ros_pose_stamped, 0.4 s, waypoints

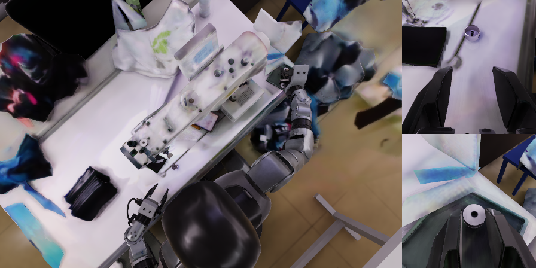R 150 -511 22, 68 -53 -50, -62 -78 -2, 19. L 127 151 44, 29 -81 -51, -94 -34 0, 38. Camera 147 -59 792, 5 -4 -100, -66 -75 0
right_pose: {position: {x: 0.1500, y: -0.5110, z: 0.0218}, orientation: {x: 0.817, y: -0.292, z: 0.472, w: 0.156}}
right_gripper: {position: 0.0193}
left_pose: {position: {x: 0.1265, y: 0.1511, z: 0.0442}, orientation: {x: 0.711, y: -0.499, z: 0.406, w: 0.285}}
left_gripper: {position: 0.0380}

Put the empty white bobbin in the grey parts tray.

right_pose: {position: {x: 0.1517, y: -0.5079, z: 0.0165}, orientation: {x: 0.821, y: -0.287, z: 0.469, w: 0.156}}
right_gripper: {position: 0.0328}
left_pose: {position: {x: 0.1335, y: 0.1307, z: 0.0498}, orientation: {x: 0.706, y: -0.505, z: 0.404, w: 0.289}}
left_gripper: {position: 0.0389}
